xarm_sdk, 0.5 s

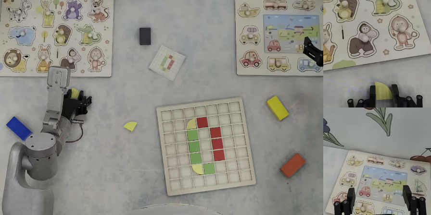R 463 -322 202, 80 23 -55, 27 -96 -1, 71. L 361 249 15, 67 -5 -74, -7 -100 0, 23. Camera 146 19 1019, 19 1 -98, 4 -100 0
right.set_servo_cartesian([462.9, -321.5, 201.8, -179.4, -56.8, 15.4])
right.set_gripper_position(850)
left.set_servo_cartesian([361.0, 248.6, 14.7, -179.8, -42.3, -4.3])
left.set_gripper_position(279)

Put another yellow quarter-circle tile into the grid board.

left.set_servo_cartesian([359.2, 247.7, 19.7, -179.8, -41.8, -4.3])
left.set_gripper_position(234)
